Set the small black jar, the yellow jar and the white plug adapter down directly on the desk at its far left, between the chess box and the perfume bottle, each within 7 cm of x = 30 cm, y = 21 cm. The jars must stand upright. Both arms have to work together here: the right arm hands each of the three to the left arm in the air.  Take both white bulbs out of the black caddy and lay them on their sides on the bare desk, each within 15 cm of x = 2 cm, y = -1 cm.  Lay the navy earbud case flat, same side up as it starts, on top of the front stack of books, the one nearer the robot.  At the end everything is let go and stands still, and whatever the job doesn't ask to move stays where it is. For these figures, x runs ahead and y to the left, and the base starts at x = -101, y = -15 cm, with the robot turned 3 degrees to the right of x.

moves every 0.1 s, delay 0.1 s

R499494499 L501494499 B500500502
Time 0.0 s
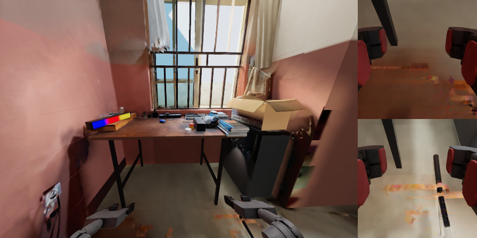C515 R608697396504567574600496499106e614640248 L394718395498568574600502500106e391641245 E500515

R499490497 L501488499
R499488496498500500500e519495508 L501486499499500500500
R499488496e526493511 L501486499
R502492497 L500491500
R501493497 L500491500499501501500
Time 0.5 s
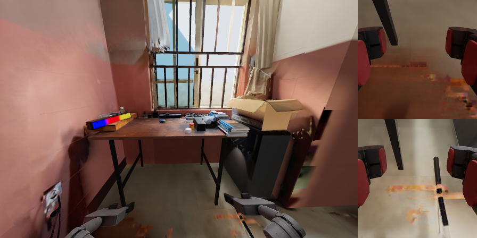C515 R607690396504567574600495499106e620638251 L396712394499569573600501501106e391641245 E500515

R500490497499500501500e518493509 L501487499
R499487497498500501500e522491512 L501486499
R499488496 L501486499
R500493497 L500490500
R500492498e511494508 L500491500499500500500
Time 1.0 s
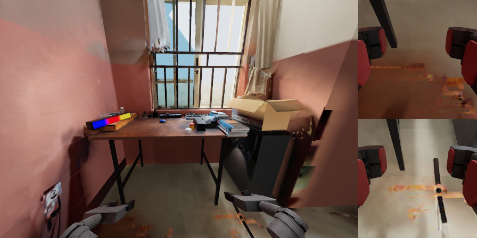C515 R606684395503569573600496500106e626635255 L397706393499569572600502499106e390641246 E500515

R499489497498500500500e514492511 L501488500
R499488496 L501486499499501500500
R499486497 L501484500
R500492498 L500491500
R499493498499500500500e507494508 L500491500
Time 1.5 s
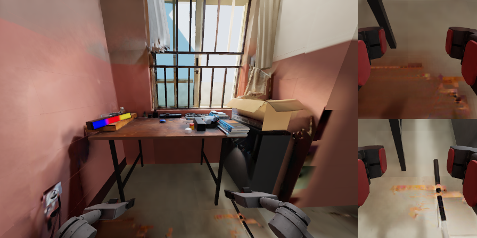C515 R605679393503570572600496500106e629633259 L398700392500571571600501498106e389641248 E500515

R499489497e509493512 L500487499499500501500
R499486497499500501500 L501485500
R498487497 L502484501
R500492498499500500500 L500490500
R500492498 L499491500499500500500
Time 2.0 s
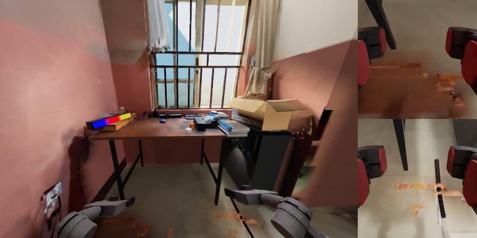C515 R604673392502571570600497500106e631631263 L400695391500571570600502498106e389641251 E500515

R498489497498500500500 L500487500
R499487497 L501485499
R498486497 L501485500500501501500
R499492498 L499491500
R499493498499500501500e504494509 L500490500
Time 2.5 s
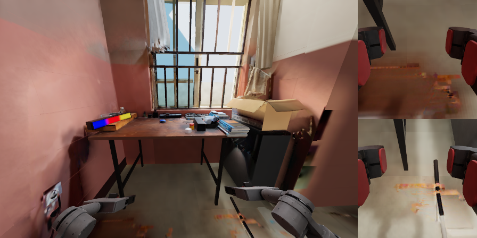C515 R603667391502572569600496500106e630629269 L401689391501572569600502497106e390640254 E500515

R499489497e504492513 L501487500499500500500
R499486497498500500500 L501485500
R498487497 L501485500
R499491498 L500490500
R499492498 L499493500499500500500
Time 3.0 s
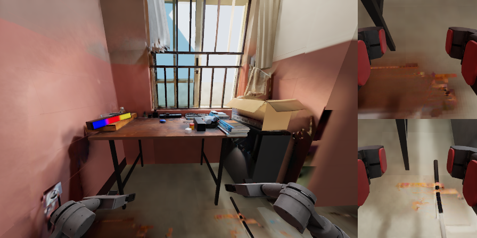C515 R602661390502573568600496501106e631626275 L403683390502573568600502496106e391639258 E500515

R498489497499500501500 L500493500
R498487497 L499492500
R498486498498500500500 L500492500e529493501
R498486497 L499492500e547492506
R498487497 L499492500
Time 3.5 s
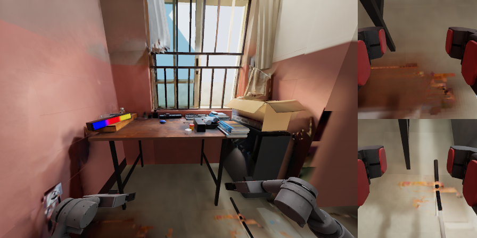C515 R601656389502575566600496502106e630624279 L403681389502574567600502495106e407639259 E500515

R498487497499500501500 L501491501500500500500e551485513
R498487497 L501492500e521489508
R498491497 L499494500
R498490497499500500500 L499491499
R498488497 L500488499499500500500
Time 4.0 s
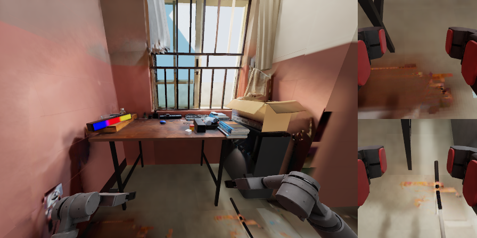C515 R596651385502575566600497501106e624621281 L400679387503574567600502494106e419634260 E500515

R498486497498500501500 L502485499e488489504
R498487497 L501485499e484489499
R499491498 L500489500
R499490498 L499490500499500501500e496492505
R498489497499500500500e495492510 L501488499e514488513
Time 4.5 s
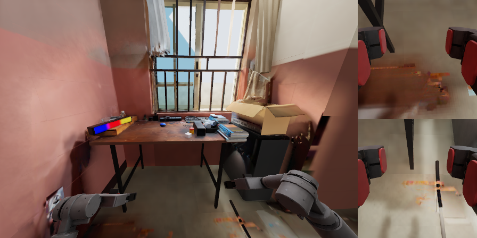C516 R596655385501577564600497502106e624624283 L403683387503575566600501494106e418638261 E500515

R498486497 L501485499499500500500e509483505
R498485497498500500500 L501484499e497484503
R499492498 L500490500e496489498
R498490498 L501489499e492489497
R498488498 L501487499500501500500
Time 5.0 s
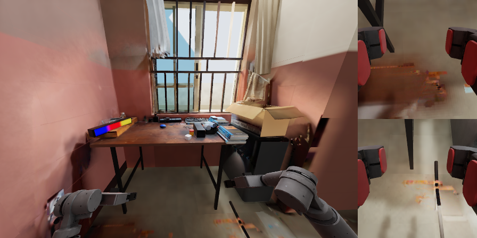C515 R594652382501578563600497503106e623621284 L403681383503576565600501494106e421636259 E500515

R498486496499500501500 L501485499e501486508
R498486497 L501485499499500501500e499486505
R498491498499500501500e496492505 L500490499e499492507
R498492498498500500500 L500490500
R498489497 L500487499500500500500
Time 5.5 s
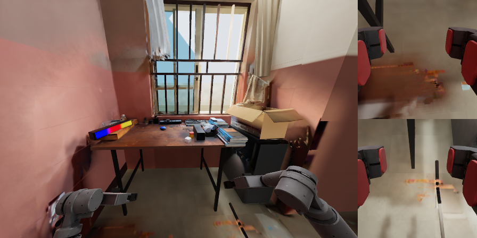C515 R593651383500579562600498503106e621620286 L404679385504577564600502492106e420634263 E500515

R498485497 L500485498e500486508
R498486497499500501500 L501485499499500500500e497486505
R499491498e497492504 L500490500e499492507
R498492497 L500490500
R498489497498499500500 L500487499500500500500
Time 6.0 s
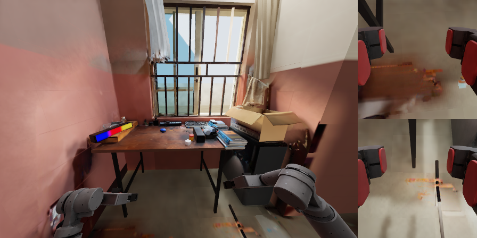C515 R594651382500580561600498503106e622619287 L408679385504578563600501491106e422634264 E500515

R498486497 L501485498e500486508
R498485497 L501484499499500500500e497487506
R499491497e495493504 L500489500e498493507
R498492497499500501500 L500490500
R498489497 L500487500500500501500
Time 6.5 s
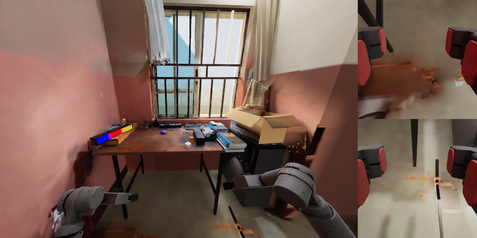C516 R595654380500581559600498503106e622622288 L411682385505579562600501490106e423637266 E500515

R498486497498500500500 L501485498e497485503
R498487497 L501486499499500500500
R499490498 L499489500
R499492498 L500491499e500492504
R498489497499500501500 L501487499e498485497
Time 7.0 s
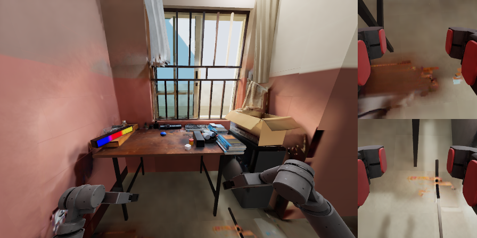C515 R592645383499581558600498504106e619612293 L411673386505580560600501490106e422628269 E500515

R497486497e495485506 L501484499500501500500e500486507
R498486497498500500500 L501485499
R499491497e496490507 L500490499e500493507
R498490498e497491505 L500490499499500500500e496494507
R498488498e495492510 L500487499e500494515
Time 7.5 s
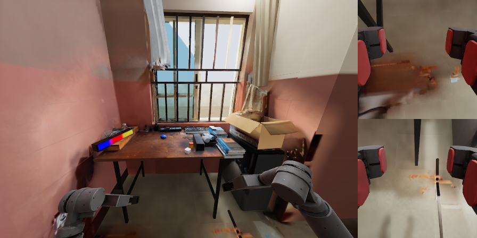C515 R593656380499583556600498504106e621622291 L414684382506580560599501489106e425638265 E500515

R498487497499500501500 L501486499
R497486497e495488511 L501485500499500501500e501492513
R498491498 L500490500
R498491498499500500500 L500490500
R498489498 L500487499
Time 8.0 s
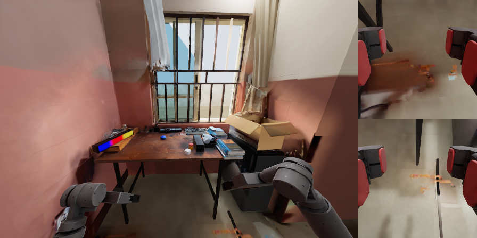C516 R590651380498583556600499506106e619618296 L414680380505581558600501490106e425635268 E500515

R498486498498500501500 L501485498499500500500
R497485498e496487511 L501485499e500490514
R498492498 L500491500
R498492498 L500490500
R498489498 L500487499500500500500
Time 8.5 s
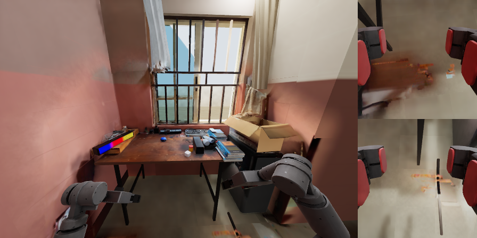C516 R594653375497584555600499506106e623619292 L420682376506582557599501489106e429637265 E500515

R498486498 L501484498
R497487499499499500500 L501485499500500500500
R498490499 L500489500
R498491499 L500490500500500500500
R498488498e499489507 L500487498e500491511
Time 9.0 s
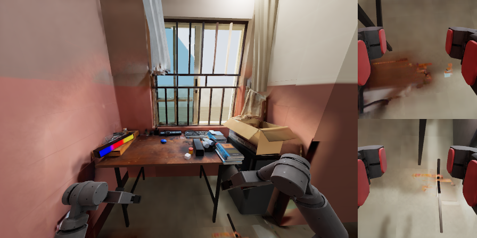C515 R587647377498584554600500505106e614613294 L415676380507583556599500487106e421631270 E500515

R497486500 L501485499499500500500
R496486500e498486509 L501485499e500490513
R497493499 L500491500
R498492499 L499493501
R498488499 L499493500
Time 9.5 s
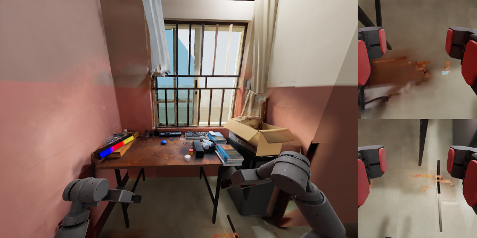C515 R588647377497584554600499506106e617613297 L419677377507584554599500487106e424633271 E500515

R497487500499499500500 L500492500
R497486500e499486508 L500492499500500500500e500494505
R497487500 L499493500
R497487500 L499492500
R496486500 L500491500
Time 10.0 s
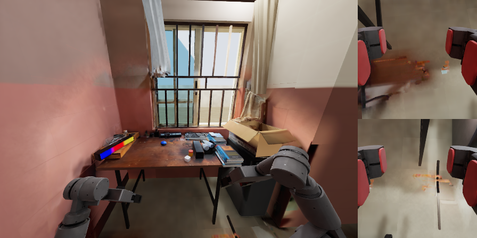C515 R589642374498585553600499506106e617609297 L422675376508584554599500486106e426631271 E500515

R496485499e496489513 L500491500500500500500e500499514
R497492499e501493506 L499495501e500498506
R498491500e498493508 L500490501e500498513
R497488500500499501500 L501488500e501497518
R497486500e497489509 L501485500499500501500e501493515
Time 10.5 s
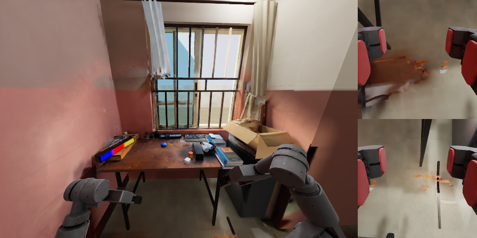C515 R584645375497585553600499507106e614611298 L419680375508584554599500485106e423636270 E500515

R497486500e494490513 L501485500e500496521
R497493499 L500491502
R497492500 L500491501
R497490500 L501488501
R497488500 L501486501
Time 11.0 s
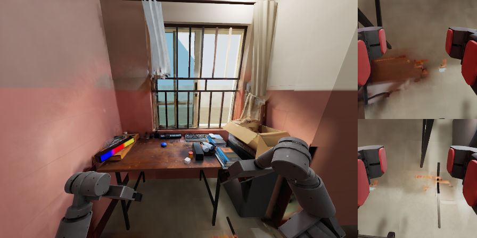C515 R582638375497584554600499507106e612606302 L421674374508585552599500485106e423633275 E500515

R497487500499499500500 L501486501
R498492500e505489500 L500491501e500490500
R498493500e506490499 L500491501e500490500
R497489499 L501486500501500500500
R496486500 L501485501
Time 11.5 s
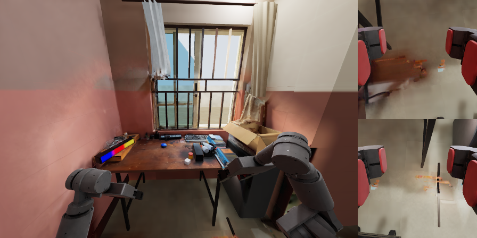C515 R583632380496585553600499509106e614599309 L424667379507585552599500486106e425629282 E500515

R496485500 L501484501e500493518
R498492500 L500491501e500499516
R498493501501499501500 L500491502e500498514
R497490501 L501488501e500496515
R497488501 L501486502e500495516
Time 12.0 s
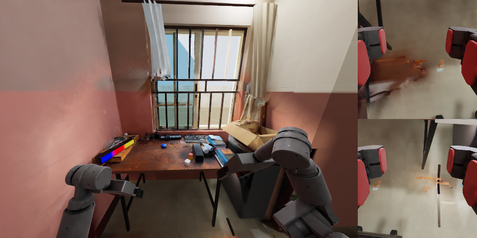C515 R580628380495584554599499510106e611597310 L423664376507585552599501487106e425627282 E500515

R497487501e469498507 L502485503e500494515
R498493500 L501491501e500497512
R496494500 L500491502e500495508
R496489502501500500500 L501488502e500493510
R496487502 L502486502
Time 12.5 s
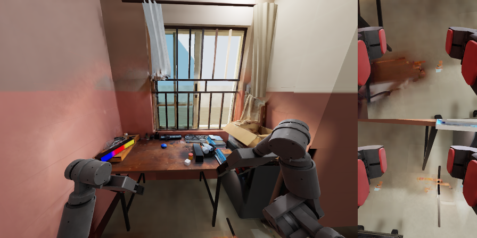C515 R578622381495584554599499511106e603594312 L425658376507585553599500487106e425624286 E500515

R496488501 L502485502501500499500
R498492501 L500489502
R498492501501499501500 L500490502
R497489502 L501487502
R497487502e516485501 L502485502
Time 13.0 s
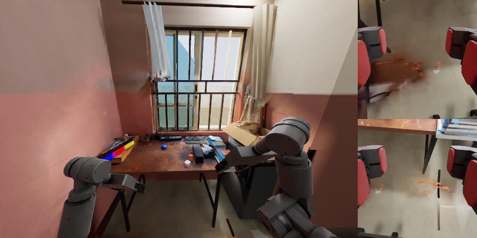C515 R578621381495583556600499510106e596596311 L427657379509584553599500484106e424624290 E500515

R497486503501500500500e520483501 L502484502
R499492501 L501490502
R497492502e505492500 L501490503501500500500
R497489503500500501500e494493499 L501487504
R496487502 L501485504501499500500
